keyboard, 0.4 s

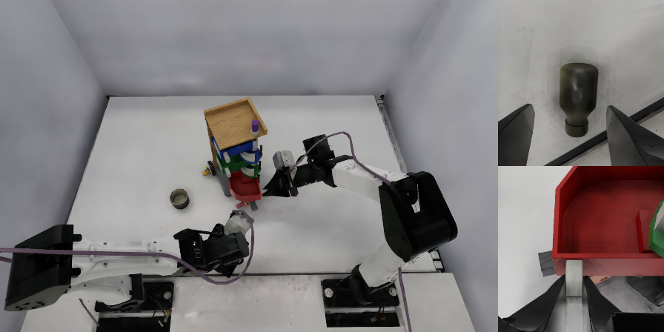R 57 744 374, -94 28 -16, -17 -2 98, 10. L -58 815 204, 27 87 42, 83 1 -55, 48. Camera 852, 1 85 53, 100 -1 0

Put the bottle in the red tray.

R> a1 r1 s1 q1 x10 L> d2 f9 w4
